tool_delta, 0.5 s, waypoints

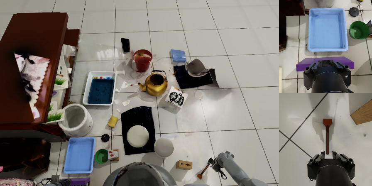R 570 1496 149, 0 100 0, -71 0 71, 24. L -518 1392 39, -1 97 25, 100 0 4, 24. Camera 1542, 0 88 48, 100 0 0

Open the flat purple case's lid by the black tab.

R500500500500500500499 L522502511499506500497
